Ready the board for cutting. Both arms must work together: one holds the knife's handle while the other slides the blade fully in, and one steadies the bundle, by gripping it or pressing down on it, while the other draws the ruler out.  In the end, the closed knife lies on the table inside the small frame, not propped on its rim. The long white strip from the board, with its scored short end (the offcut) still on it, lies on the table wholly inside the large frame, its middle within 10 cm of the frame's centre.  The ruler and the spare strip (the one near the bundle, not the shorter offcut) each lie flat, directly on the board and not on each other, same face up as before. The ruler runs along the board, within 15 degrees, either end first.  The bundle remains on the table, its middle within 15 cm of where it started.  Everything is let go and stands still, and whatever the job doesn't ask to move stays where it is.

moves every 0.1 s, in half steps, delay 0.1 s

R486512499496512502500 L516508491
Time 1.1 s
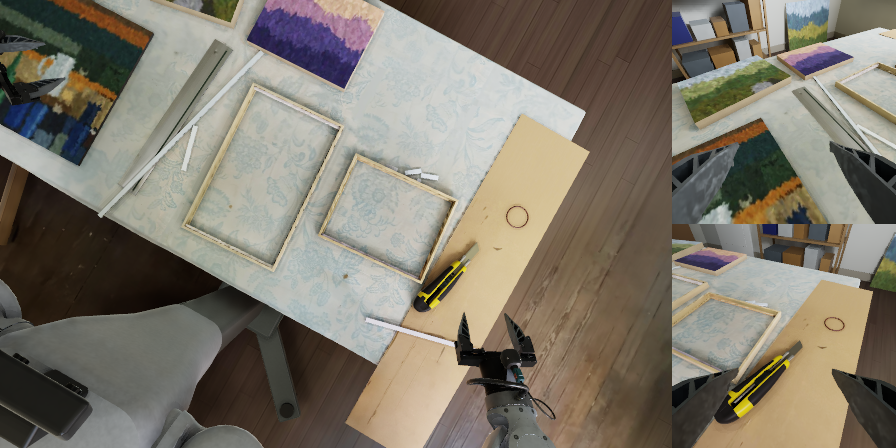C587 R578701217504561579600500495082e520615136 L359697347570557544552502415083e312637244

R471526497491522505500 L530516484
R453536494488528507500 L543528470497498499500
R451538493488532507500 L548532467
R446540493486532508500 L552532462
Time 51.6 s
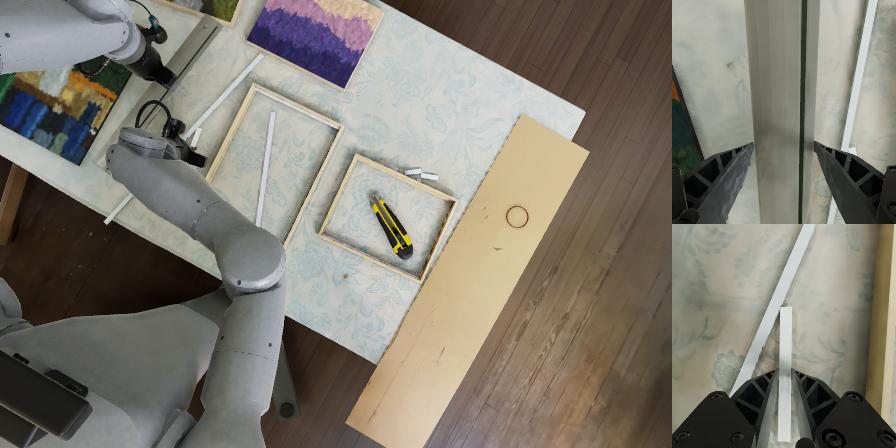C587 R414739312503596529594507466010e469658243 L404723347501600499580498440054e376605298

R499502498498500501492
hold
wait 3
R500472500
R499446498
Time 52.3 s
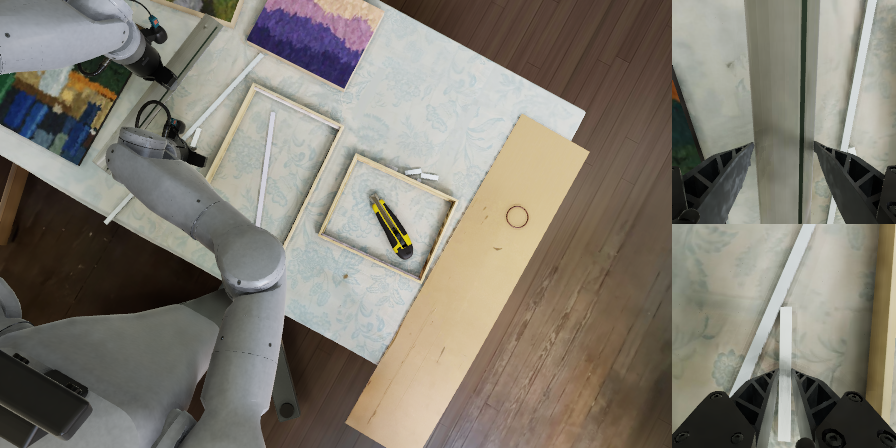C587 R414739312503596528594507466010e470658243 L404723347501600499580498440054e376605298

R520436491503502501492
R541444480
R549456478501504497492
R554474473e564474497 Le517490498
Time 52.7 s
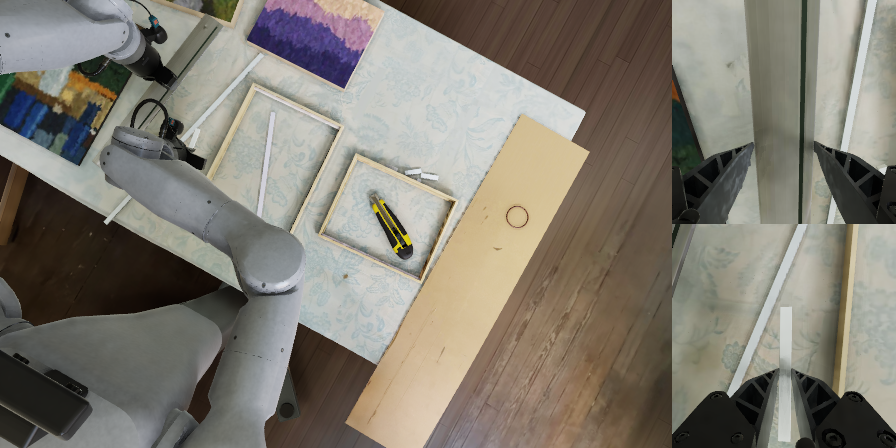C587 R418728308504596528593507465010e478655243 L404723347501600499580498440054e376605298

R559488466e572474490 Le520490498
R572496465503502496492
R571498464
R568500458499502498492
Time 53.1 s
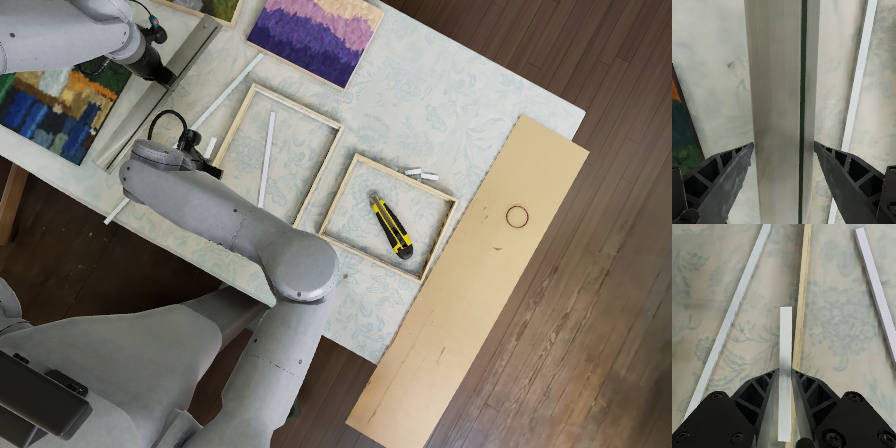C587 R429726301504596528593507463009e491652240 L404724347501600499580499439054e379604298

R569500460e565468478
R569500460499504498492e564460479
R574496464502504495492 Le514492497
R569498463 Le517492498
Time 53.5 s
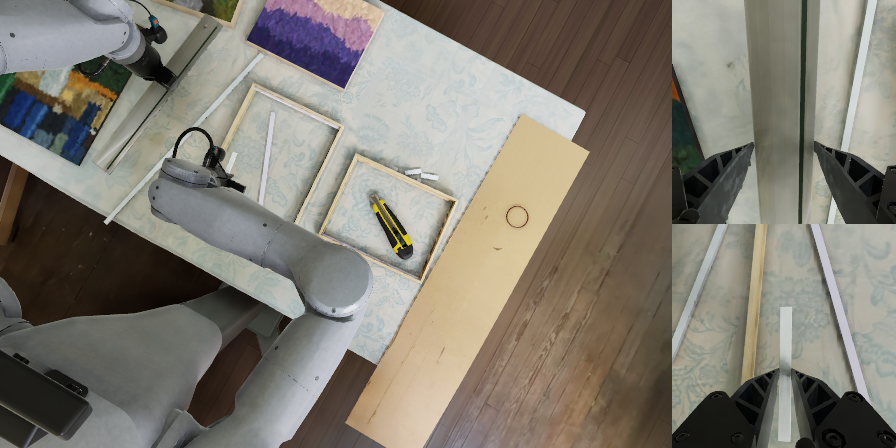C587 R441726293505596527592506462009e504648235 L404724347501600499580498440054e379604298

R567500459 L504500495501498502490
R568500458499502498492e556468461 L512500489
R568500458e552464462 L516500484500498500490
R570496462501504497492 L527500478500494500490
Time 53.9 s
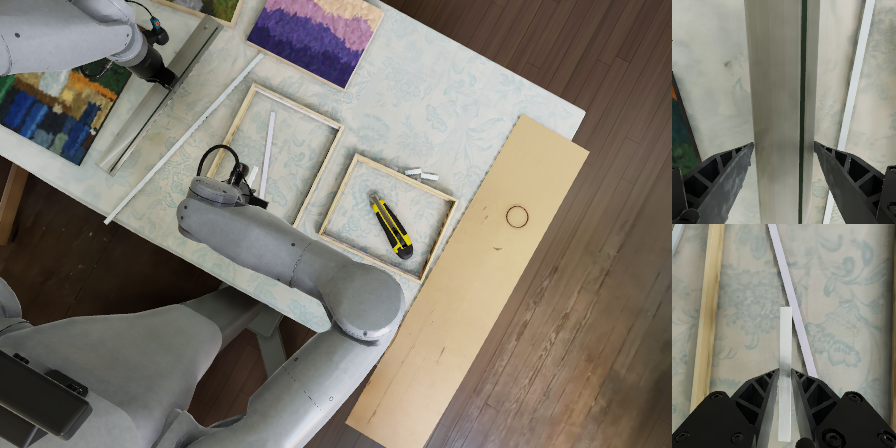C587 R455726284506596527592505461009e516644226 L405724345501600499581499441054e382603297

R569498460 L539500472499490498490
R567500459 L545500469499492498490
R566500457499504498492 L545500466500492500490
R567498457 L551500461500490500490
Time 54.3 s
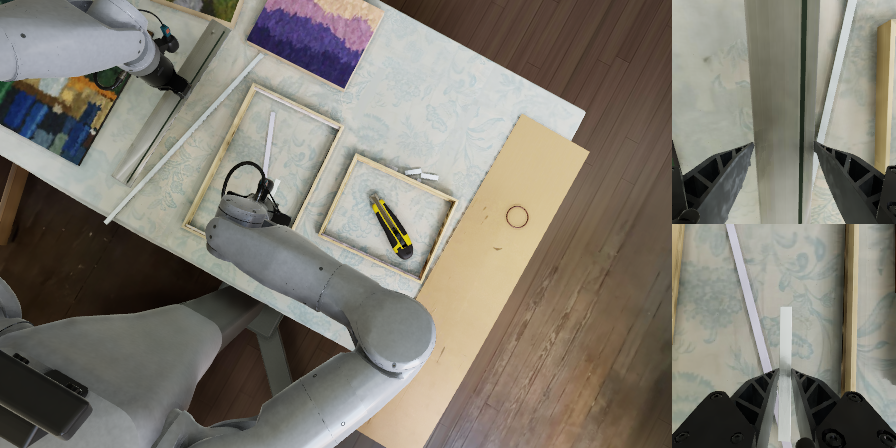C587 R465726277507596527591505459009e524640218 L412724341501600500585499447054e384601297

R567498459 L553500460500490500490
R567500459501504497492 L551500461498490501490
R567500457 L553500460498488501490
R565500456 L553500460500490500490e496506502
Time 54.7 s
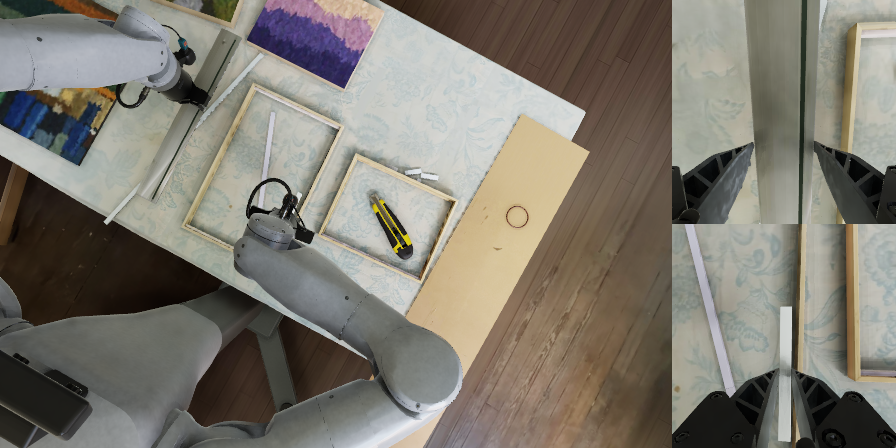C587 R479726267508596527591504458009e531636204 L423724332501600500590499457054e389599296

R566498457499504498492 L551500461500490500490e483512507
R566498457 L556500456498486496490
R564498458499504498492 L552502458499488498490
R567500457 L552502458497490499490e458548518
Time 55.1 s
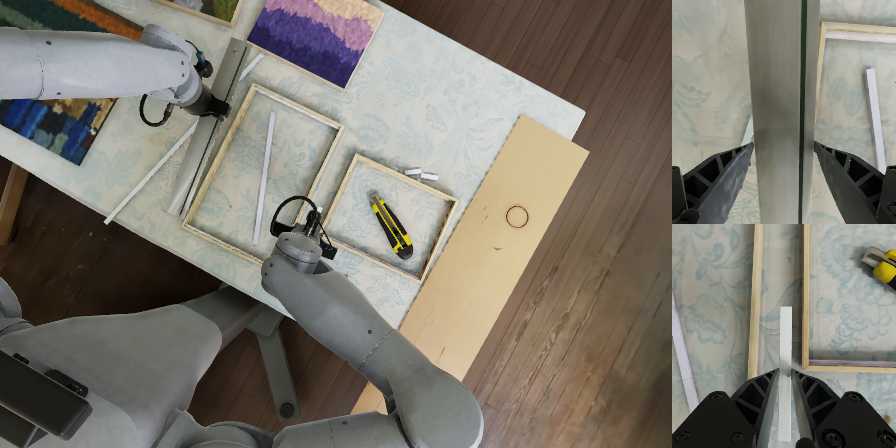C587 R491726259509596526590503457009e535633189 L433723326500600502593501464054e388602297

R567498457500506500492 L555502454496488497490e446568522
R565498456499506498492 L556502456497486495490
R565498456 L558502455497488495490
R563498457500504500492 L553502455496488497490
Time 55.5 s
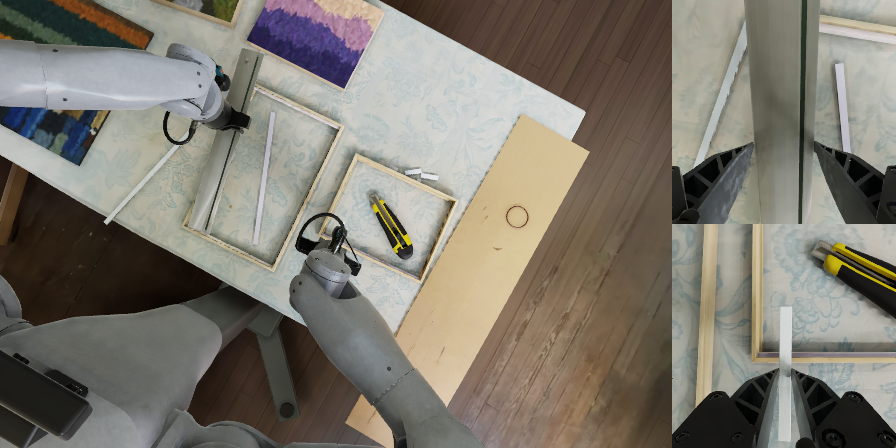C587 R503726251510596526590503456009e536630175 L443723318500600501596500473054e383613299

R566498457 L553502455496488497490e498562505
R566498457501506497492 L554502457497488499490
R569500456501506497492 L555500459499486498490
R565500456 L555500459499488498490e522544499
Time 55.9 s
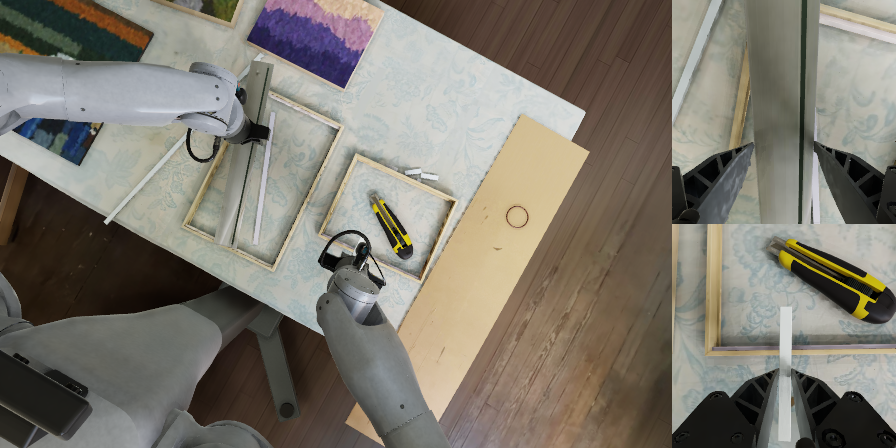C587 R515726243510596526589503455009e533628161 L454724311500600501598500483054e385622300

R566500455499506498492 L554500457497490499490
R566500455499506498492 L554502457497488499490
R566500457 L552500458499488498490e528544494
R567498457499506498492 L552500458499488498490e527550490
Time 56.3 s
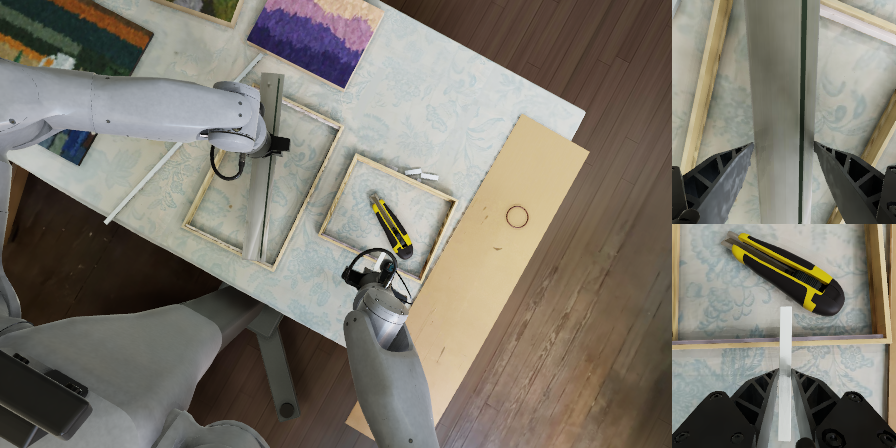C587 R527726235511596525588502453009e529626150 L464723303500600501600500491054e391629299

R567498457501506497492 L554502457497488499490
R567496459 L554500457497490499490
R566498457 L552500458499490498490e536544483
R567498459499504498492 L553500460499488498490e536554478
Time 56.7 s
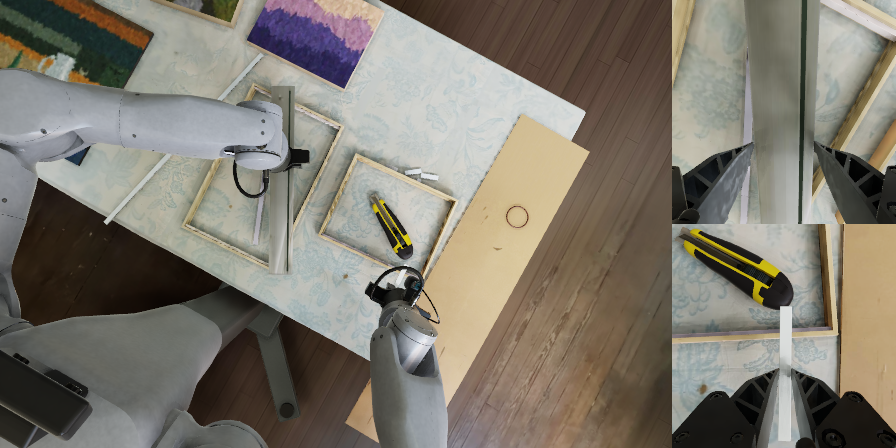C587 R538726227511596525588502452009e526625143 L472724297500600501600500499054e397635297

R566498457498506496492 L554502453496486497490
R565500460 L554500457497488499490
R564506458 L553500460500488500490
R562508459500504500492 L551500461500488500490e543534470
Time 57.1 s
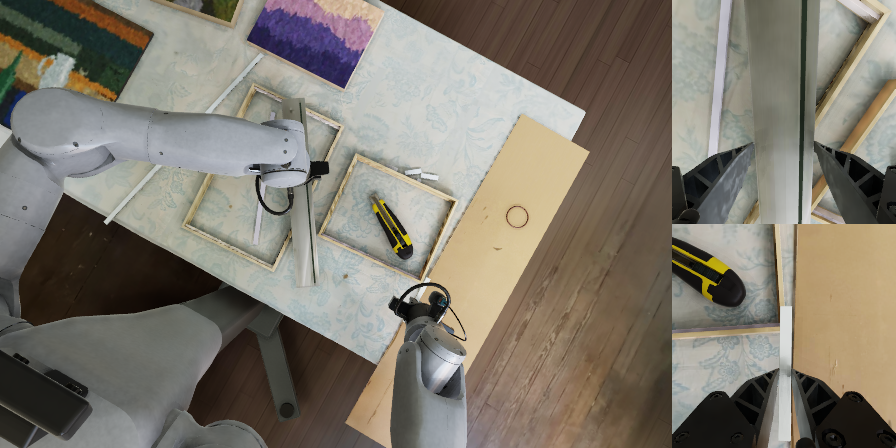C587 R552727218513596524587501450009e523624139 L484724288500600501599500510054e406642293

R538506473 L531498474e524534478
R520516487 L528500471495494498490
R509526495503500501492 L529500478499492498490
R503532494 L531500474500494500490
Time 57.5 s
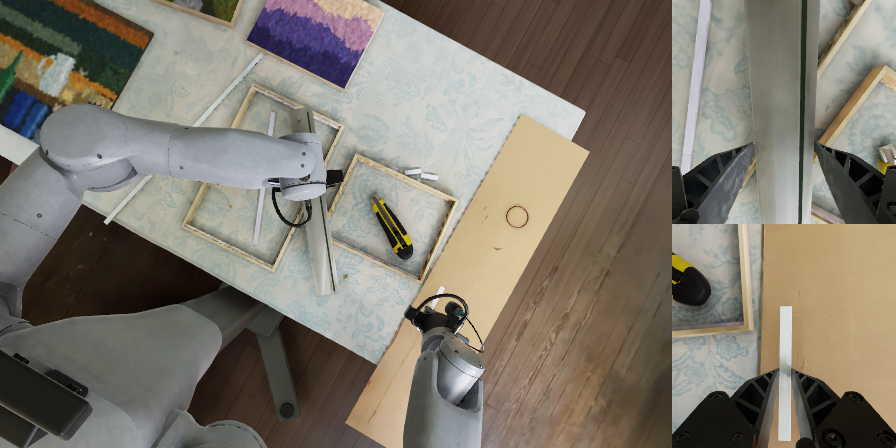C587 R557729215513596525586502449009e523624139 L490724284500600501599500515054e412646289

R503526494499500503492 L527500478500496500490
R503520496 L521500484500496500490
R504516498 L516500487500496500490
R501514497 L513498491
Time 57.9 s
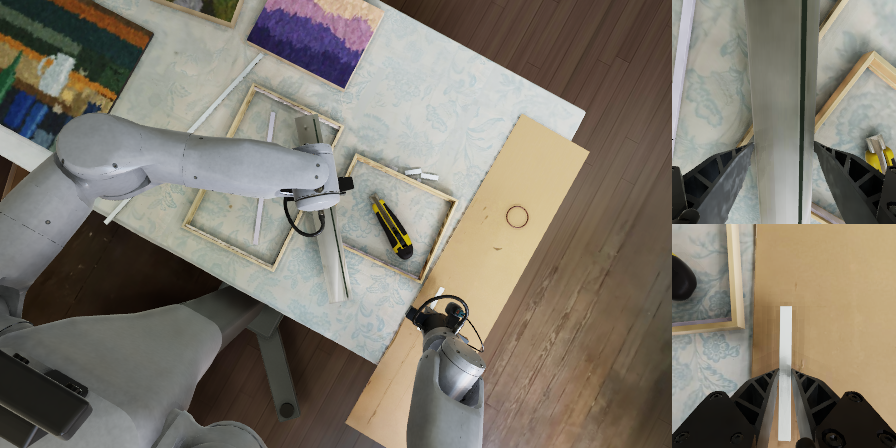C587 R558734214512596525586503449009e524625141 L495724280500600501598500519054e417646286

R499512498501500502492 L506498494e503512494
R499512498 Le500512496
R499512498 L502500495
R497514499
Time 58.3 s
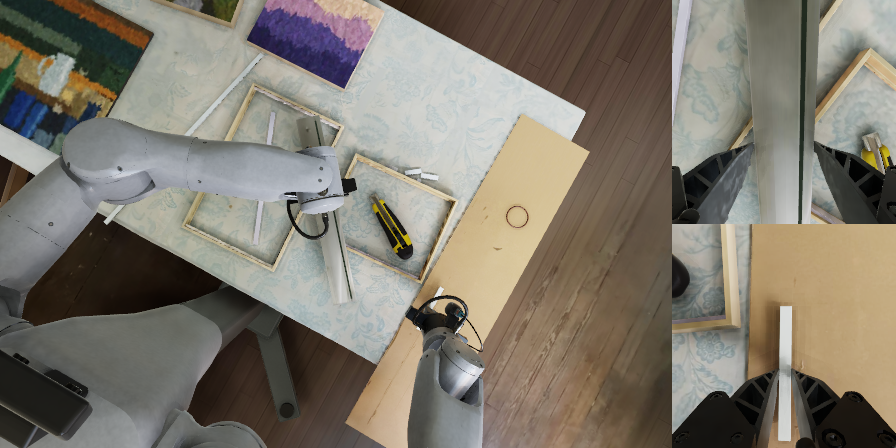C587 R558736214511596526586504448009e525625142 L496724279500600501598500519054e418648285

R498512501
R497508499
hold
hold
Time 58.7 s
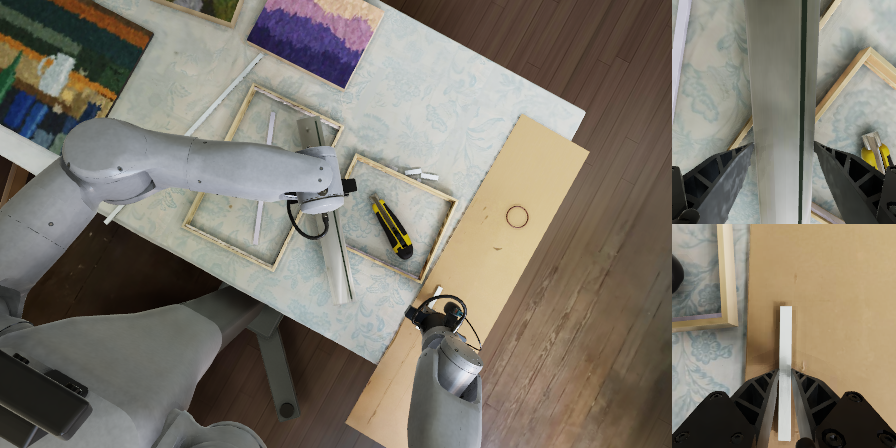C587 R558737214511596525586504449009e526625143 L496724279500600501598500519054e418648285

hold
hold
R500500500500500500522
R500500500500500500522
R500500500500500500516
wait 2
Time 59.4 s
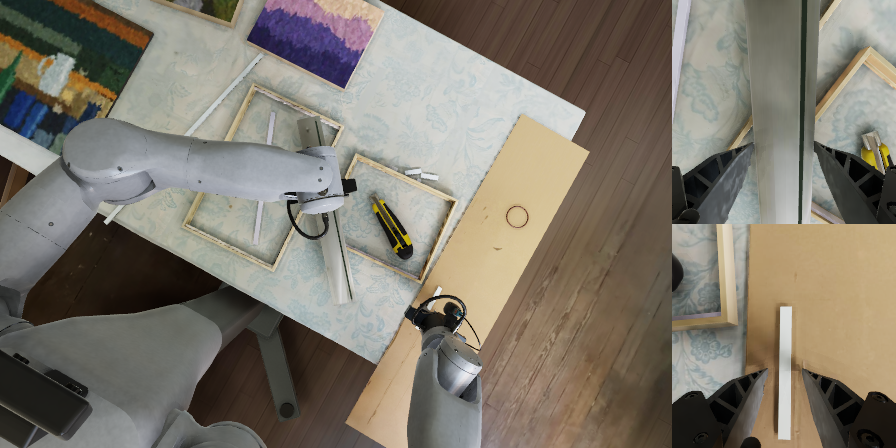C587 R558738214511596525586504449030e526625143 L496724279500600501598500519054e418648285

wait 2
R500476500502498499500
R500452500502496499500
R505430504506492499500
R506424506510486497500
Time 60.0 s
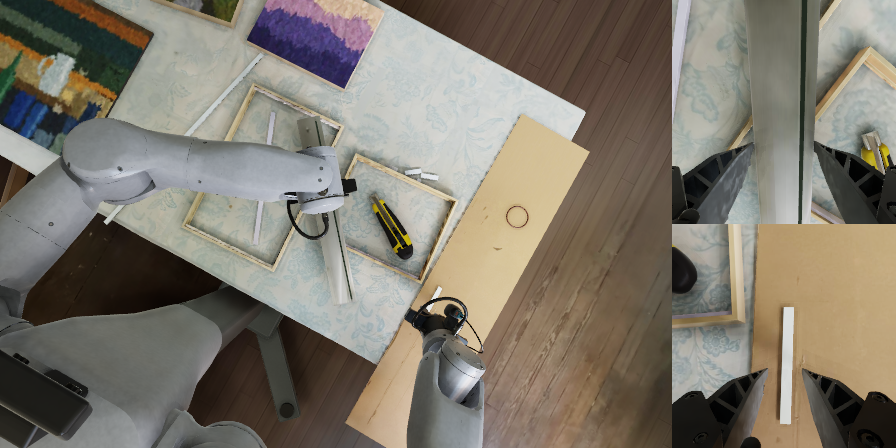C587 R557732213510596526587504451030e523624139 L496724279500600501598500519054e418648285

R503424505509486495500
R498426505510486497500
R483436518511482496540
R470448528511482494540
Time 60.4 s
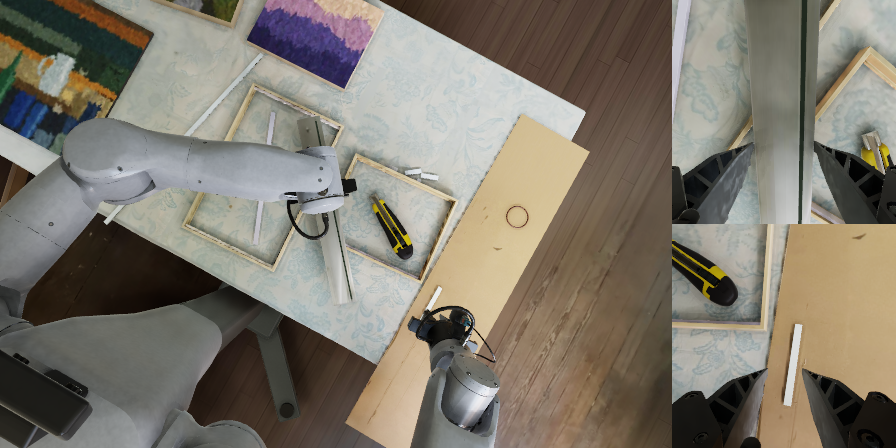C587 R556718215508594533592505462036e518623133 L496724279500600501598500519054e418648285

R452470537510482497539
R447488540508484498520
R443498542508484498509
R439502542508484498500
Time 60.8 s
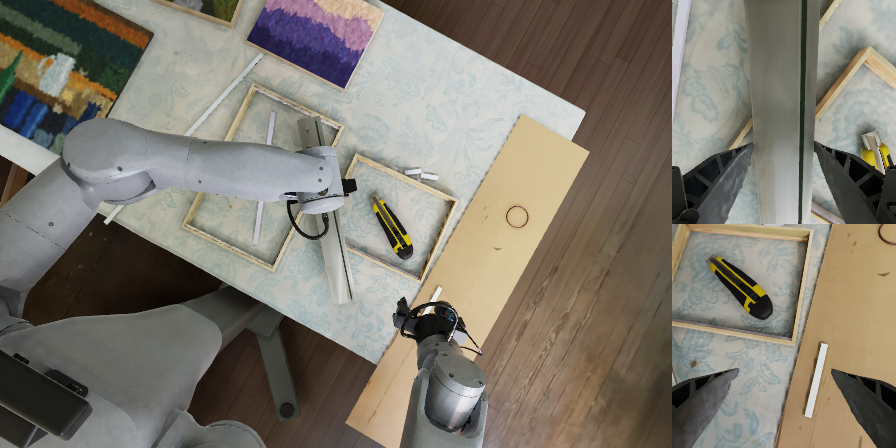C587 R547713222506592540596505474082e516622131 L496724279500600501598500519054e418648285

R440502540506482499500e512492514
R438502541506482499500e516492516
R441502541505484497500
R439502542506484499500
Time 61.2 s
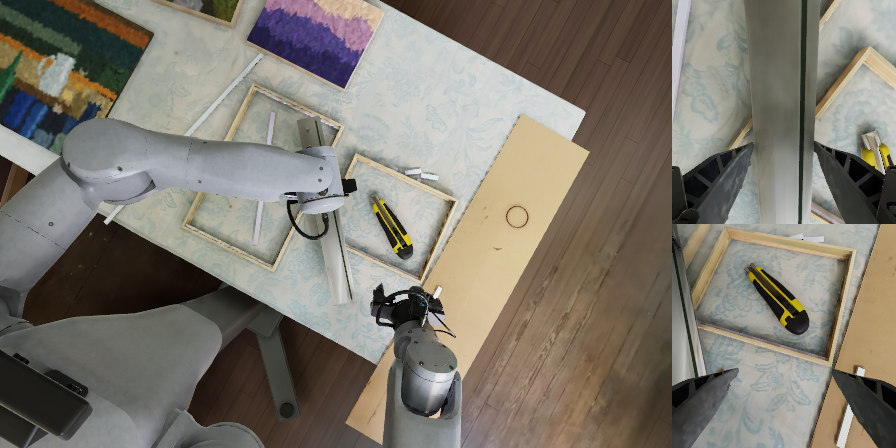C587 R534713232502589545599504486082e519622134 L496724279500600501598500519054e418648285

R439502542506482499500
R439504542506482499500
R437502543508484498500
R437502543508484498500
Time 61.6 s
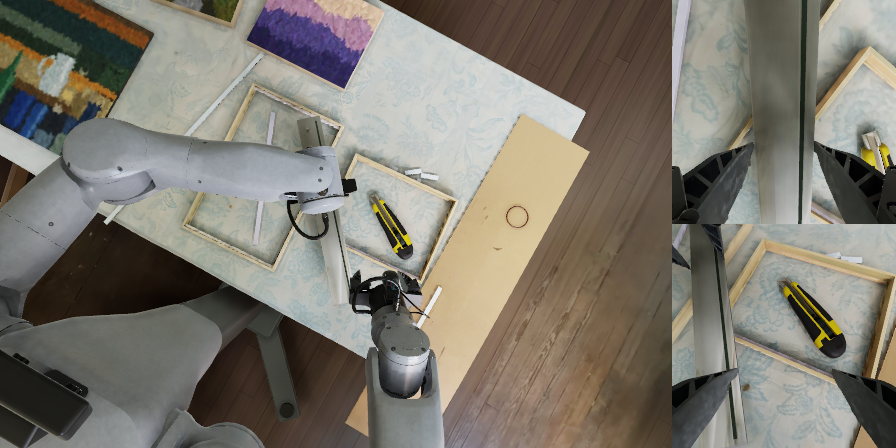C587 R523714240498587550600504498082e523623138 L496724279500600501598500519054e418648285

R436502542506482499500
R439502542506482499500
R461502525504490498500
R464502522504490498500
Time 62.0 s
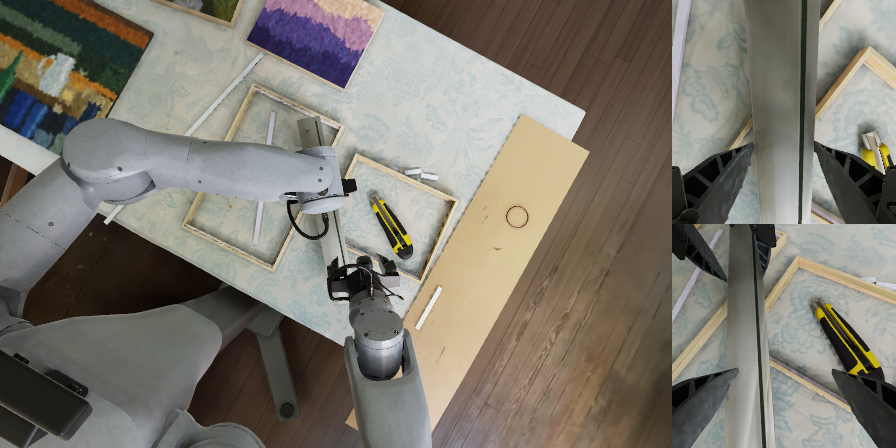C587 R512714248494585553600502508082e526625144 L496724279500600501598500519054e418648285

R463502525504490498500
R460500526504488500500
R475500516503494501500
R482500512502496499500
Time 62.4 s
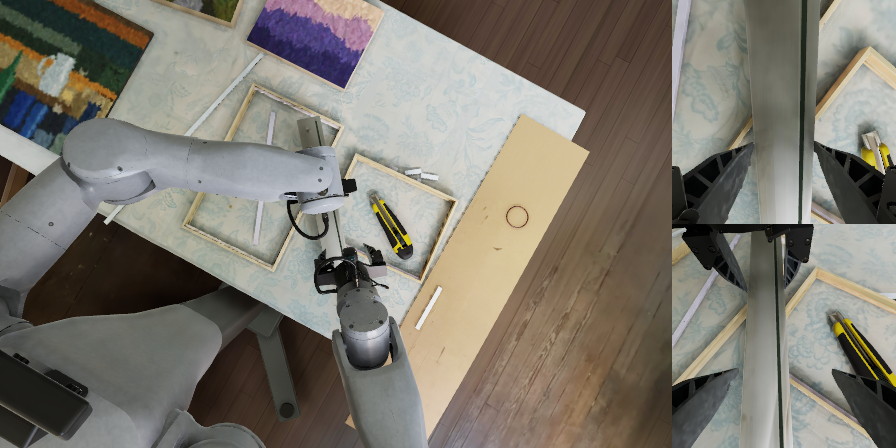C587 R507714252491583555599502513082e529626148 L496724279500600501598500519054e418648285

R480500513502494499500
R478500514502494499500
R483500511502496499500
R486500508503496501500
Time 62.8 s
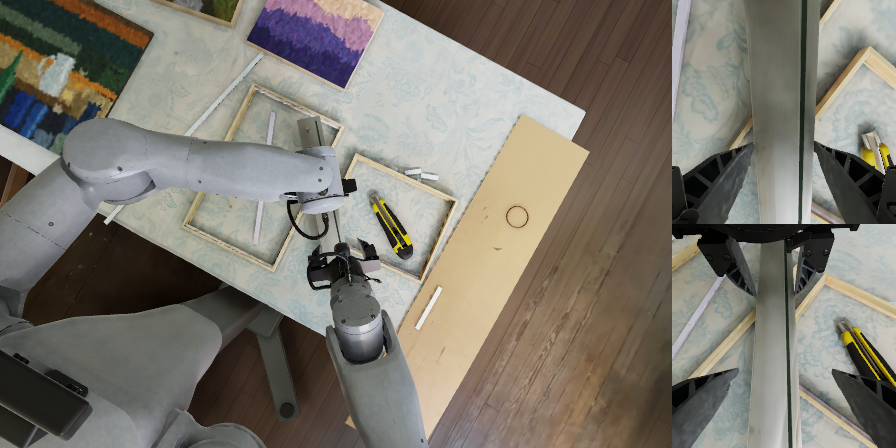C587 R503714254490583555599501516082e530626151 L496724279500600501598500519054e418648285

R488500507
R489502506502496499500
R489500506
R489500506
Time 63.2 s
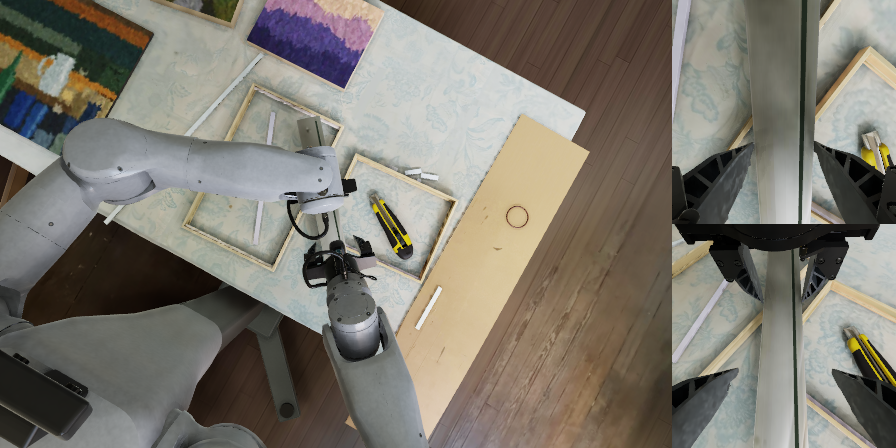C587 R502714256489582556598500518082e531627152 L496724279500600501598500519054e418648285

R491500505
R495500503
hold
hold
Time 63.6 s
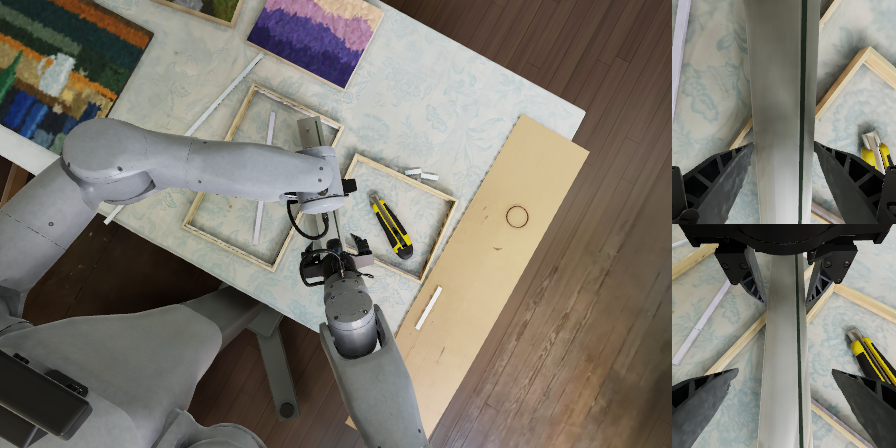C587 R500714256489582556598500519082e531627154 L496724279500600501598500519054e418648285

hold
R498512508500498500490
R495526516500500500490
R497534520500500500494
R494532519
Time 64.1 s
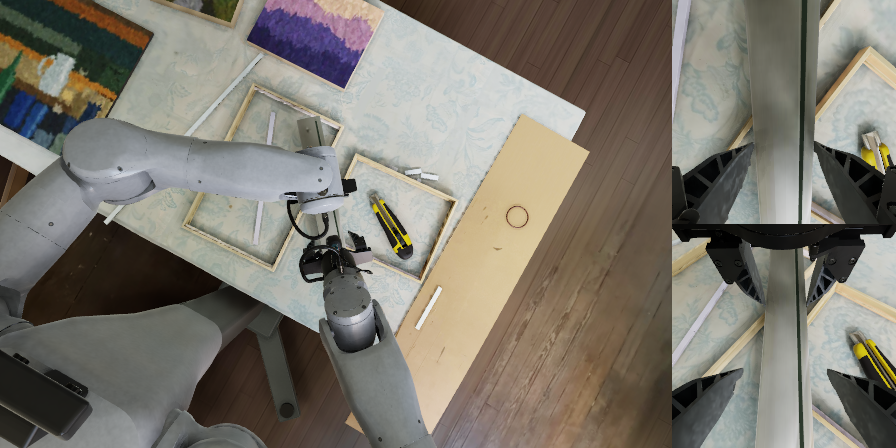C587 R500717259489582557598500519073e532628157 L496724279500600501598500519054e418648285

R497528515
R498516508
R498514505
R500514509
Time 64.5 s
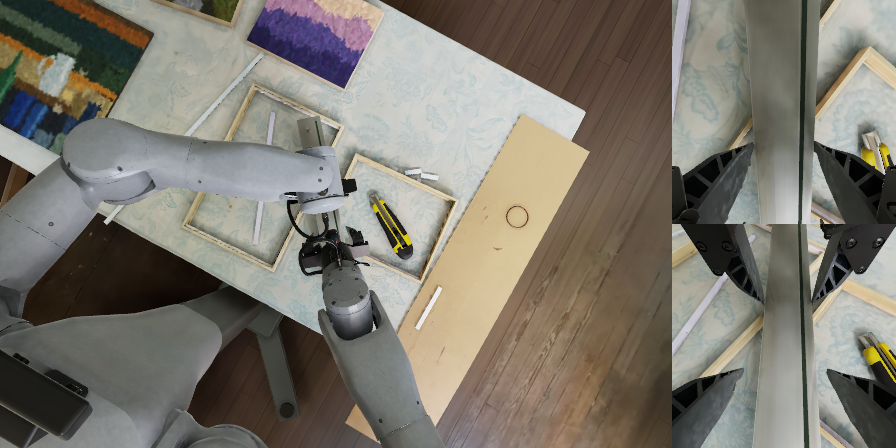C587 R499722261489582557598500519073e534631162 L496724279500600501598500519054e418648285

R500514509
R499512507
R499510507
R500510504
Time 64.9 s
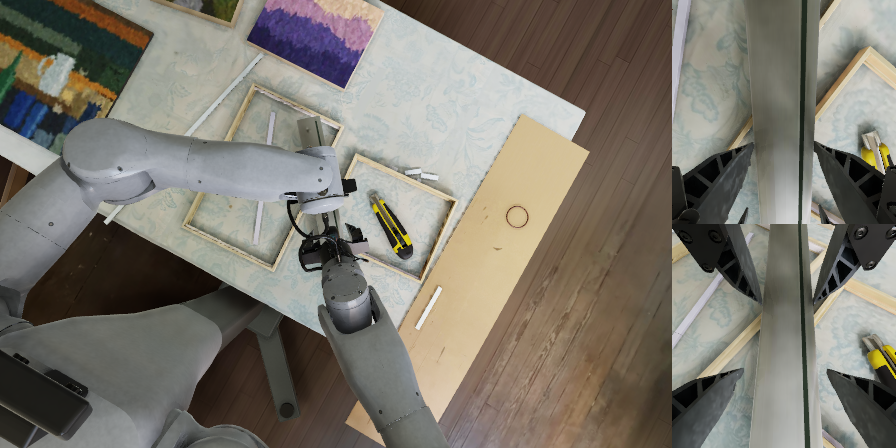C587 R499724263488582556598501519073e534632165 L496724279500600501598500519054e418648285

R501510506
R500510504
R499506503499502498460
R500502500499502498460
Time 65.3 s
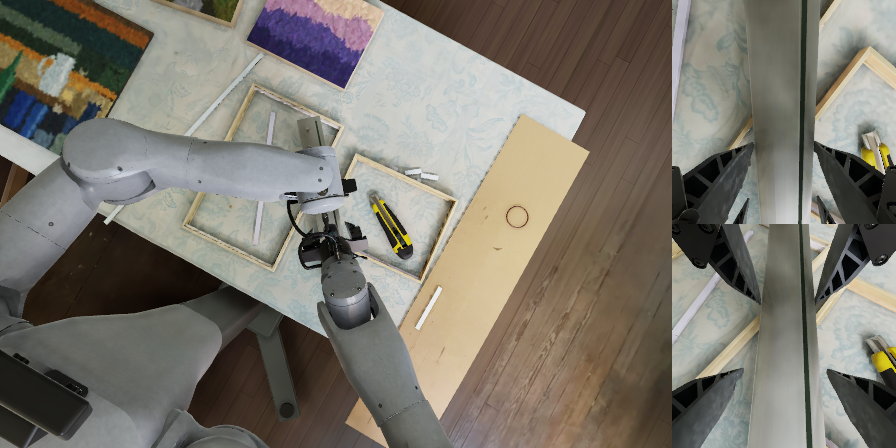C587 R499726264489582556598500518059e534632166 L496724279500600501598500519054e418648285

R500500500500500500460
R500500500500498500460
R500500500500498500460
R500500500500500500460
